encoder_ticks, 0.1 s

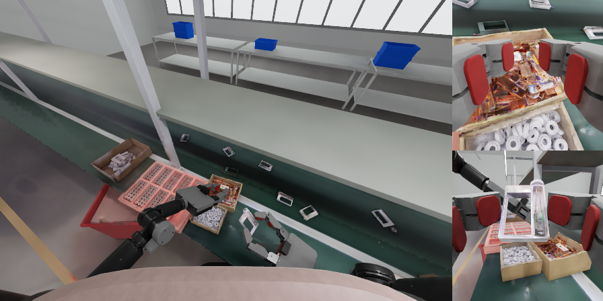R joints -90 98 -161 -28 -159 -119 5, 293 -95 236, 61 78 16, 79 -61 -3, 33. L joints -80 -110 126 -86 7 36 8, 500 16 118, 57 -58 -58, -64 -76 13, 37. Torso joints 204. Base. Camera 80 2 879, 69 -1 -73, 0 -100 1
1029,3162,222,1726,234,689,2108,33,1142,797,3478,1070,2127,2457,2138,37,204,0,0,2048

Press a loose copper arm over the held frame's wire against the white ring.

1029,3162,222,1726,234,689,2108,24,1143,782,3475,1100,2162,2432,2135,37,204,0,0,2048
